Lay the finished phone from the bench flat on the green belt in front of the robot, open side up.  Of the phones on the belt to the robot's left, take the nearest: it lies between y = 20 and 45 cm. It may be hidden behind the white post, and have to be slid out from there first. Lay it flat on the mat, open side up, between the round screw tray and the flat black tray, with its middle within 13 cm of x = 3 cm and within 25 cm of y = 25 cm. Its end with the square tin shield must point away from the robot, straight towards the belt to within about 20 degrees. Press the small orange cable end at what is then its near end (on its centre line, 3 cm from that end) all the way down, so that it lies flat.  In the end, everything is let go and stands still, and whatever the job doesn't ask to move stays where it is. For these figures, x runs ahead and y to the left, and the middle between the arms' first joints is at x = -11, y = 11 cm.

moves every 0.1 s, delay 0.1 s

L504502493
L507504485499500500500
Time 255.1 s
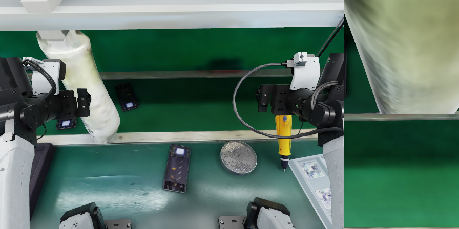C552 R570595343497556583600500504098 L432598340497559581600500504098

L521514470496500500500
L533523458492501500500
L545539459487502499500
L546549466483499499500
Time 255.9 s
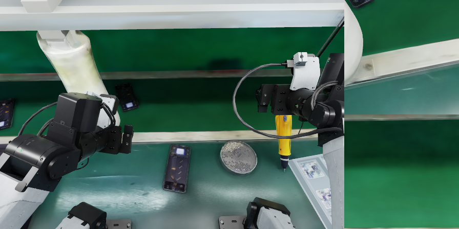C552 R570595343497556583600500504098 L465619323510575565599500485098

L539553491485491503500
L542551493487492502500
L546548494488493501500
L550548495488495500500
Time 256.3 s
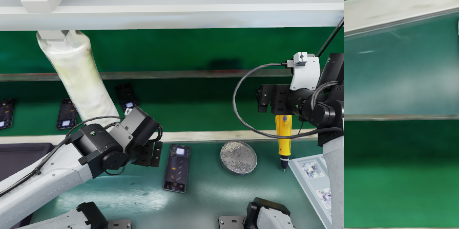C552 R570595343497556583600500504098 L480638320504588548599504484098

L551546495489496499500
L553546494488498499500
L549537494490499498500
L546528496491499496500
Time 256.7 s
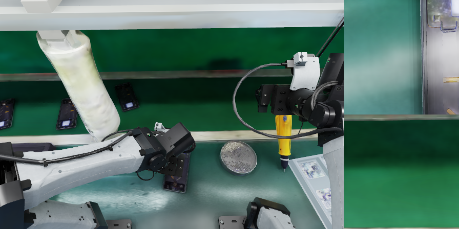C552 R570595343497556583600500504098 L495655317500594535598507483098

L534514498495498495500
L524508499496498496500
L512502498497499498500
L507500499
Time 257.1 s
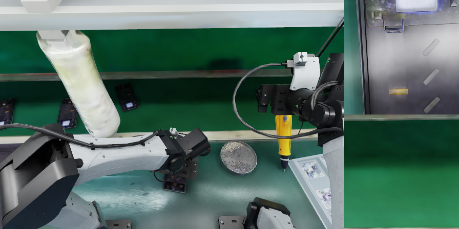C552 R570595343497556583600500504098 L503660317503595531599502483098

L503499499
L502500499
hold
hold
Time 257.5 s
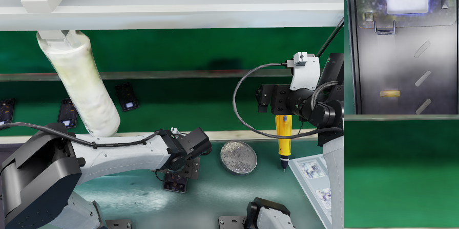C552 R570595343497556583600500504098 L504660318504595530599501483098

hold
L499500498
L498500498
L498500498
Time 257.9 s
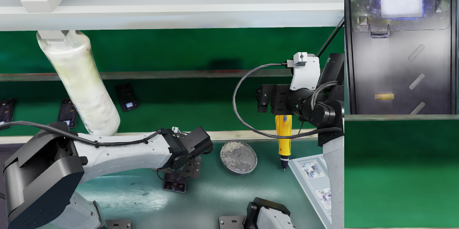C552 R570595343497556583600500504098 L505659318505595530599500484098

L498501498
hold
hold
hold
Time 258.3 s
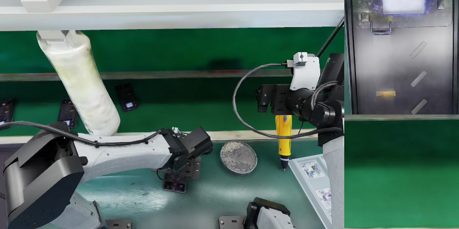C552 R570595343497556583600500504098 L505660317504595530599501484098

hold
L500503499
L500506498
L499508497
L498510497
L497512496500499500500
L496513496
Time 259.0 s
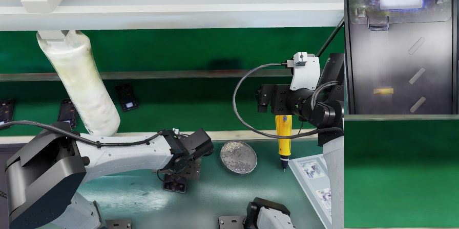C552 R570595343497556583600500504098 L505661316504596529599501484098

L497514496
L497513497
L498513498
L498513499
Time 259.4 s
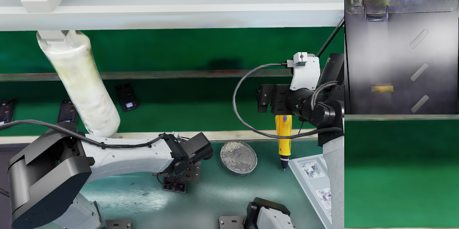C552 R570595343497556583600500504098 L504664315503596529599502484098

L498513499
L498513499
L497512499
L497512500
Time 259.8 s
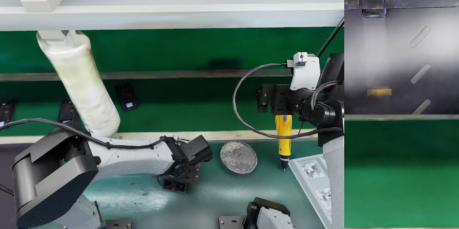C552 R570595343497556583600500504098 L504666315503596529599501484098

L497511500
L497512500
L497512500
L497512500
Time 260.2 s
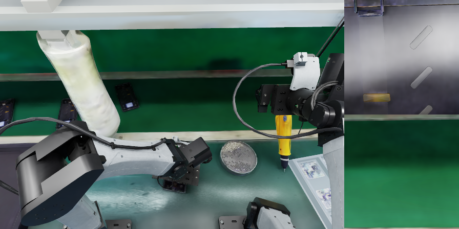C552 R570595343497556583600500504098 L505669315503596529599501484098

L497511500
L496512500
L494514499
L494516498
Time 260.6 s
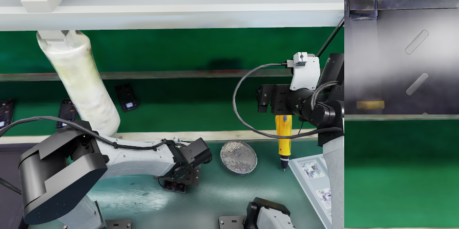C552 R570595343497556583600500504098 L505669316505595530599500484098

L500500500500500500500
hold
hold
hold
L501501501500500499461
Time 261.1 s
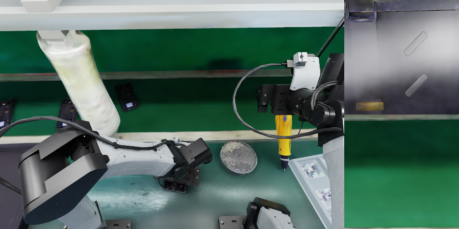C552 R570595343497556583600500504098 L505669316505595530599500484098

L501502501500500499461
L501503501500500500478
L500503500500500500480
L500503500500501500480
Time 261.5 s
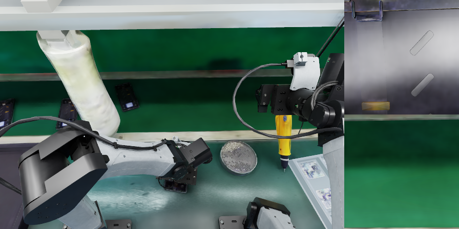C552 R570595343497556583600500504098 L505669316504595530599500485080

L500503500500500500480
L500503500
L500503500
L500503500
L500502500
L500492501
L500481502
L501459506
L503439511
L504438533
L503448550
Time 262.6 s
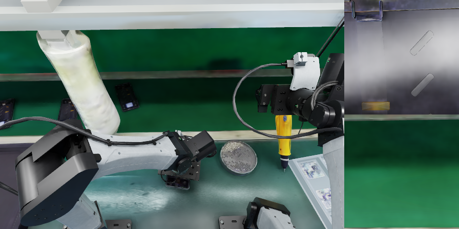C552 R570595343497556583600500504098 L509657320506595529599498485080

L500471564
L502489568499503505490
L505497569498505505490
L509494571500506503490
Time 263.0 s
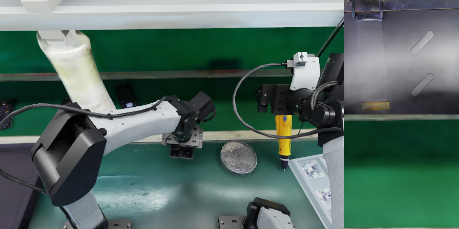C552 R570595343497556583600500504098 L510652343504596529599500489080

L510489570501505501490
L510488568501505501490
L508489560501504501490
L506492553500504502490
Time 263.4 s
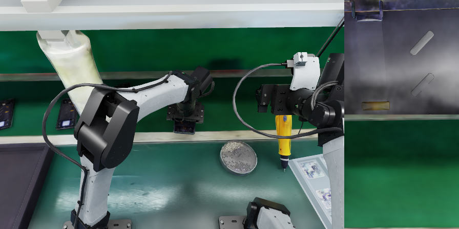C552 R570595343497556583600500504098 L514651367505595530599499487080

L503499545499503502490
L503504542499503502490
L500517529499503502490
L498527518499502502490
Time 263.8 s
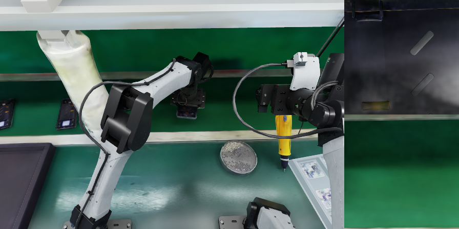C552 R570595343497556583600500504098 L516654383505595530599499486080

L497530507
L500529507
L500524506
L501519507503501499490
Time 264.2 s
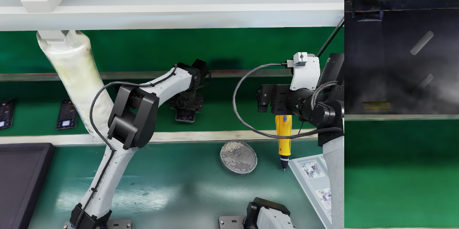C552 R570595343497556583600500504098 L515665383503596526599501485080

L501514508503501499490
L501512508504501499490
L500509507503500499490
L499508505
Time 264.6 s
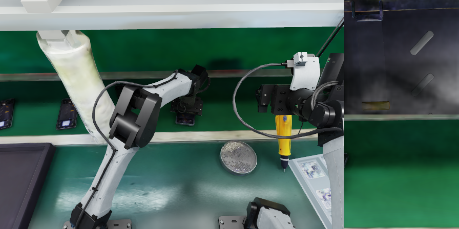C552 R570595343497556583600500504098 L515669383504596527599501484080

L499504505
L499504505
L498503504
L498503504
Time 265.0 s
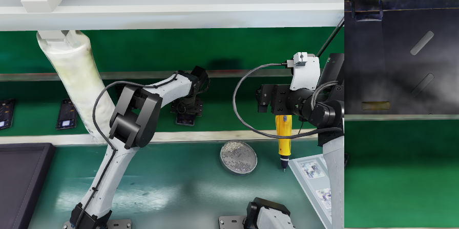C552 R570595343497556583600500504098 L516669384504596528599500484080

L498503503
L498503503
L497503503
L498503503
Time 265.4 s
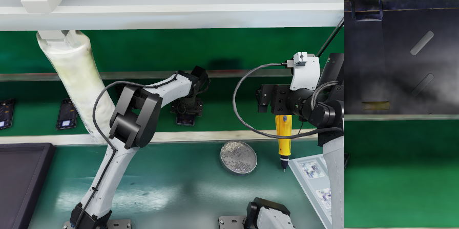C552 R570595343497556583600500504098 L516670384504596528599500484080

L498503503501500500519
L498503503501500500519
L497502503501500500516
L497502500
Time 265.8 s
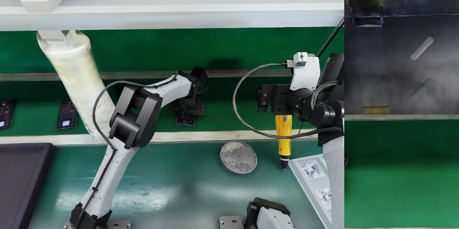C552 R570595343497556583600500504098 L516670385505595530599500484097

L497502498
L497502497
L497490497
L497477497
L497466497
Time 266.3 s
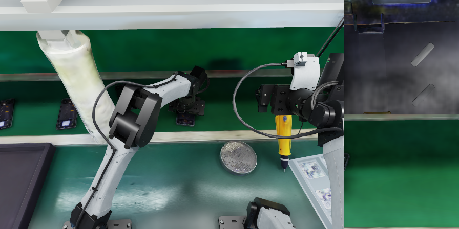C552 R570595343497556583600500504098 L516670385505595530599500484098

L499455499
L496451504502499499500
L490452505502497499500
L467463515505491498500
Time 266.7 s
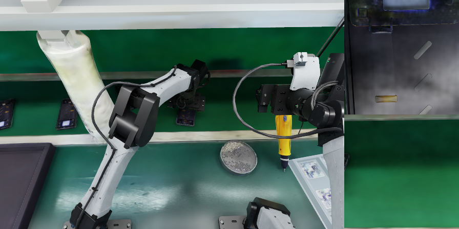C552 R570595343497556583600500504098 L514662386504596528599501485098

L447469527508485497500
L434474536512481496500
L432473545515479496500
L436473548518479496500
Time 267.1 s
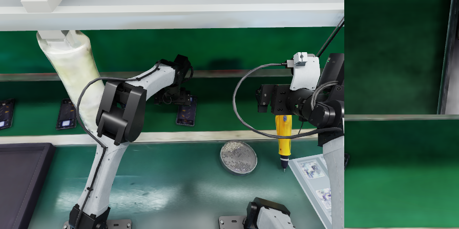C552 R570595343497556583600500504098 L493663392498595530600501502098

L441472549519480497500
L442472547520480498500
L441470548520480498500
L448472543518482499500
